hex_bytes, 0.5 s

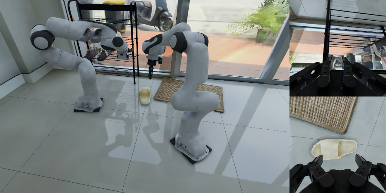R 46 714 1255, -13 95 -28, 2 -28 -96, 85. L -157 522 1357, 6 53 85, -100 0 6, 24. Camera 894, 0 59 81, 100 0 0

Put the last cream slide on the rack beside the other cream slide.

9B4A2C67985C6EF814002A8A6A58147797FE893B69
